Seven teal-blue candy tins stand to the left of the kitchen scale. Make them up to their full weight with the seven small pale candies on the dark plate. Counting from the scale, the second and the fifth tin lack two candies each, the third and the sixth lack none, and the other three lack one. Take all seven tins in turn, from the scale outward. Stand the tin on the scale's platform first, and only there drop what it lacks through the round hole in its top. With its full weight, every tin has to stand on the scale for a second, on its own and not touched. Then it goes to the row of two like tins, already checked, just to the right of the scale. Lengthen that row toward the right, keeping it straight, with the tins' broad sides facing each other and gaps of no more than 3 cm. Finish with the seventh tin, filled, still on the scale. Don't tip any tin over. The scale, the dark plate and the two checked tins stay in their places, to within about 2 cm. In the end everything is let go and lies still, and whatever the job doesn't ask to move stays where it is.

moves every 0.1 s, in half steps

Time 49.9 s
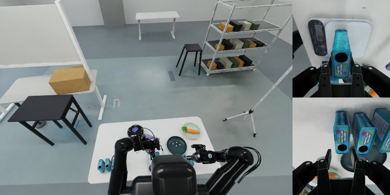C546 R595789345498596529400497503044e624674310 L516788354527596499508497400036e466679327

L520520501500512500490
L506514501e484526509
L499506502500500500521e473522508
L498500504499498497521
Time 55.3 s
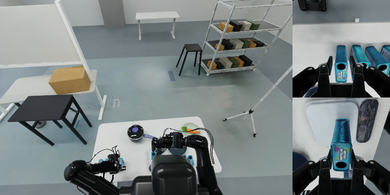C546 R517786353471596498498497400037e578684333 L438791324502599516600497507041e406679294

hold
hold
hold
hold
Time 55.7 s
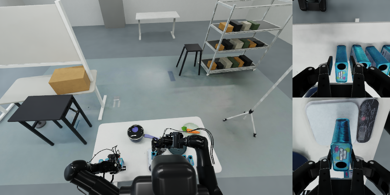C546 R517786353471596498498497400037e579684334 L438791324502599516600497507041e406680294

R516500508500510500490 L500508500
R531502519500520500490 L499516502
R563504536500540500490 L499528511503500499500
R587504546499556502490 L499534522
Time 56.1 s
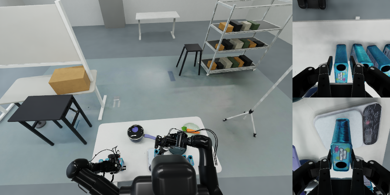C546 R526786358471596505476497403037e586684333 L438795327502598518600496507041e408681298

R603506553500564500490 L499530536506500501500e528508549
R608506553500566500490 L498524551511502501500e529506547
R611504539500566500490 L500512552511504501500
R617502526500564500490 L499508545511500501500
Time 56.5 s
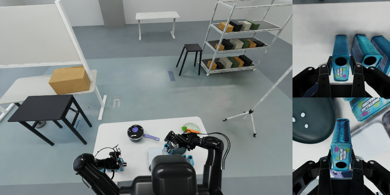C546 R549787368477596518433498426037e602685329 L437798336502597525600497507041e412683305

R619502511499562502490 L501506528506500501500
R622502504500564500490 L501504514
R623502500498564499490 L502500505501500498460
R623500500500562500490 L502500501501500498460
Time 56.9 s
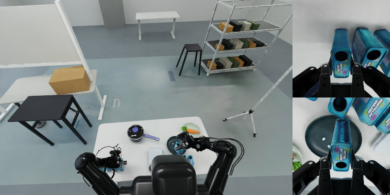C546 R575787368487596526407497464037e616684322 L437799339502596527600497506036e413683306

R624500500500560500490e558500454 L501500498500500500465e510492510
R624500498500558500490 L501500498500500500465e512490511
R617500485500542500490 L501486498500500500465
R613500474500526500490 L501474498
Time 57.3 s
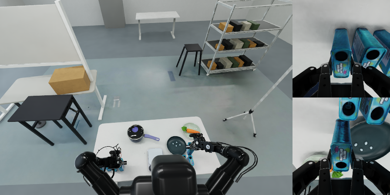C546 R599787366497596529400497498037e627684311 L437797339502596527600497506036e414681306

R587502442500514500490 L499452502
R561504419 L499436502
R522508408 L501442507e500456470
R501510408 L501458507e507464483
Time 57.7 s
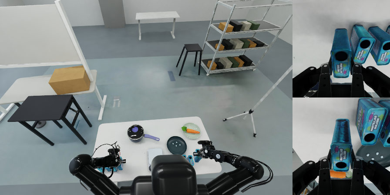C546 R610788352499596529400498502037e635683298 L437788339501596527600497507036e412675301

R491512432 L502478505
R493514458 L503492504
R497506485
R499502493
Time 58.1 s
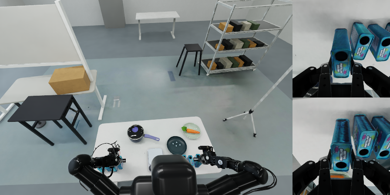C546 R608790342498596529400497502037e638684293 L437785339501596528600497507036e413672300

Re495492504
Re495492504
hold
hold
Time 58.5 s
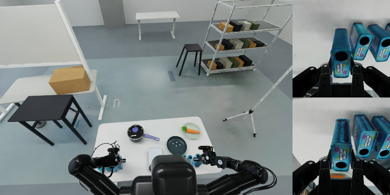C546 R609790342498596529400497502037e637683293 L437785339502596527600496507036e413672300

hold
hold
hold
hold
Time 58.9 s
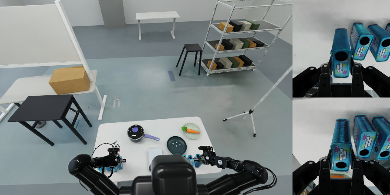C546 R609790342498596529400497503037e637683294 L437785339502596527600496507036e413672300

hold
hold
R500512500 L518500505500510500490
R500526500 L535500507500520500490
R504542497 L570500513500542500490
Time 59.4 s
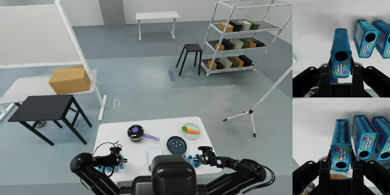C546 R608794343498595530400497503037e636684296 L442785341505596528600496496036e416672303

R505552496 L596500515499556502490
R506540494 L612502519499564502490
R504524493 L614502520499568502490
R503510499500500500514 L617502519499568502490
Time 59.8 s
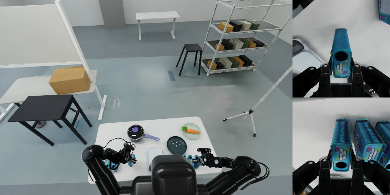C546 R608800342498596529400497502037e635686301 L466785345517596522587496451036e428672314

R503504499500500500507 L616502521499568502490
R504500500498500499505 L616504521500568500490
R505500498e494492508 L616504521502566501490
R504478505e499482493 L616504521501566503490
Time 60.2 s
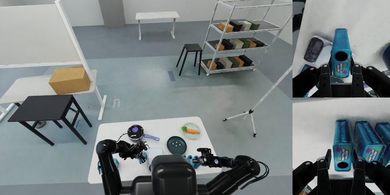C546 R608799342498596528400497502044e635685301 L491785350525596512553496415036e444673323

R504456509 L618502522499568502490
R501444512 L607508521500560500490
R498442512 L599512519502554501490
R485466524502494501500 L571520511502538501490
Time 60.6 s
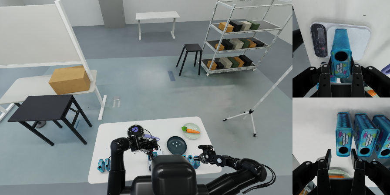C546 R608790344498596528400497501044e635682297 L512787353527596500513497401036e460679328

R473492533500488500500 L550524508500524500490e529544513
R449504552496476500500 L521520502499512502490e503538511
R430508572494466499500 L511514501
R418512586494462499500 L502508501500500500521
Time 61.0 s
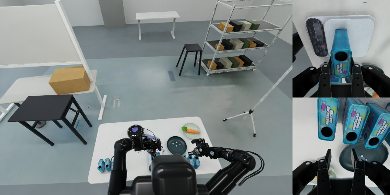C546 R597790357492596525402497482044e627682310 L517790354527596498505496400037e463684329

R417518587492460498500 L500502504501500498521
R421534585495460497481 L500500504501500498517e485512503
R425550582496462495481 L498500504e482514504
R430560572494466494488 L495488502
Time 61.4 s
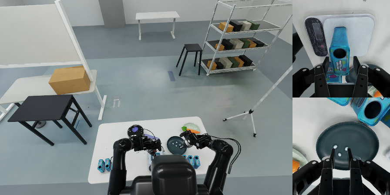C546 R580797375488598518411497455027e610689326 L518790354528596498504496400056e461685329

R431562570495468497500 L490476502
R450548551496478498500 L474456502500494500500
R471532534497488496500 L461444502499488497500
R492514516497494496500 L426454503500470491500e397472477
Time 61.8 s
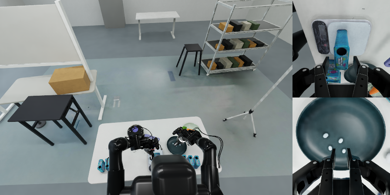C546 R571805384486598514418497443025e596700333 L513783353528596498508495400056e456680328

R500504504 L395470501500456487500e367486465
R504500500 L372484493497446485500
L368490493496442482500
L365492494497442480500
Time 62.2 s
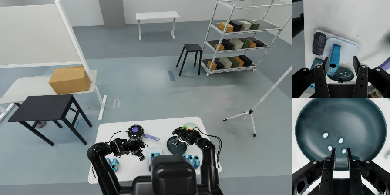C546 R571806385487598514418497442025e595701334 L486778352539592510546490412056e426677315

L364492496499442481500
L363492493500440482500
L363492493502442483500
L363494493503442481500
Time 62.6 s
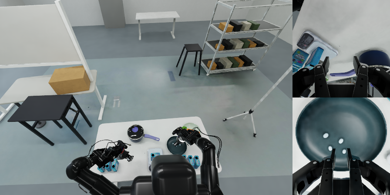C546 R571806384487598513418497442025e595700334 L462777350543587525573483434056e408678297

L363494493503442481500
L366494492502444483500
Re492492502 L370494494504448484500
Re492492502 L402496493504462488500
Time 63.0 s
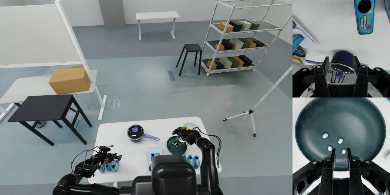C546 R571806384487598513418496443025e594700334 L436776349542580543589472465056e400682276

L430500492503474495500
L466500496501488498500
L484502496
L495500497
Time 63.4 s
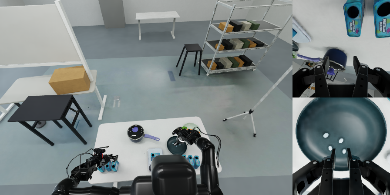C546 R571806385487598513418497442025e594700334 L428776348539578549592469475056e399682271

L495500497
L495500497
L496500498
hold
